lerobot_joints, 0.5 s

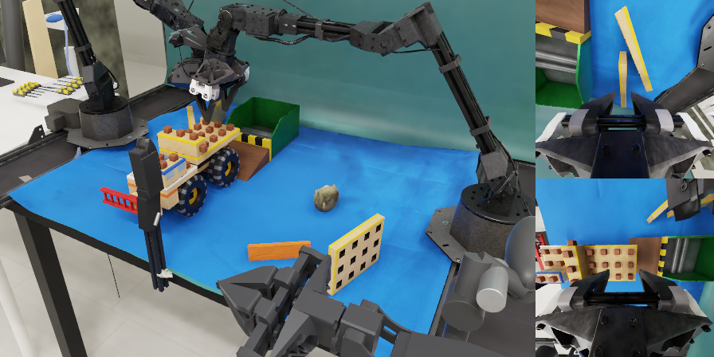R joints 3 35 -36 0 77 2, -25 99 168, 0 26 -97, 100 1 0, 59. L joints 28 -12 44 18 56 93, 171 264 98, 26 7 -96, -26 97 0, 33. Camera -777 -448 546, 75 42 -51, 49 -87 0
{"right_j1.pos": 2.9, "right_j2.pos": 35.0, "right_j3.pos": -36.5, "right_j4.pos": -0.4, "right_j5.pos": 76.8, "right_j6.pos": 2.1, "right_grip.pos": 98, "left_j1.pos": 27.9, "left_j2.pos": -11.8, "left_j3.pos": 43.8, "left_j4.pos": 18.4, "left_j5.pos": 56.2, "left_j6.pos": 92.9, "left_grip.pos": 54}

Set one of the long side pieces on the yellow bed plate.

{"right_j1.pos": 2.9, "right_j2.pos": 35.0, "right_j3.pos": -36.5, "right_j4.pos": -0.5, "right_j5.pos": 76.8, "right_j6.pos": 2.1, "right_grip.pos": 99, "left_j1.pos": 29.4, "left_j2.pos": -8.5, "left_j3.pos": 45.9, "left_j4.pos": 19.6, "left_j5.pos": 50.7, "left_j6.pos": 92.2, "left_grip.pos": 53}
